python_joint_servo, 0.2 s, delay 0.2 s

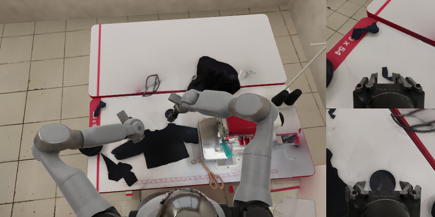R joints -151 -77 70 76 100 -25 -9, 555 -29 12, 18 30 -94, 86 -50 1, 84. L joints 156 51 -80 -103 -151 -26 -60, 518 239 38, 45 28 -85, 53 -85 0, 37. Camera 40 39 1326, 39 -2 -92, -8 -100 -1
right.servo_j([-2.634, -1.336, 1.218, 1.319, 1.750, -0.436, -0.150])
right.gripper.move(0.084)
left.servo_j([2.730, 0.887, -1.394, -1.790, -2.633, -0.461, -1.042])
left.gripper.move(0.037)

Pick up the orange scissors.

right.servo_j([-2.631, -1.336, 1.221, 1.320, 1.753, -0.438, -0.149])
left.servo_j([2.732, 0.886, -1.398, -1.790, -2.632, -0.460, -1.044])
left.gripper.move(0.038)
